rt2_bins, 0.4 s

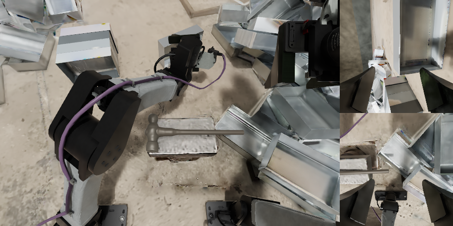R 273 -266 302, 45 -1 -89, -2 -100 0, 87. L 557 -45 148, 96 -15 -25, -27 -13 -95, 81. Camera 78 1 559, 44 -3 -90, -2 -100 2

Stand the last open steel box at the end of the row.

0 128 128 128 128 128 128 0 131 122 123 129 129 127 16
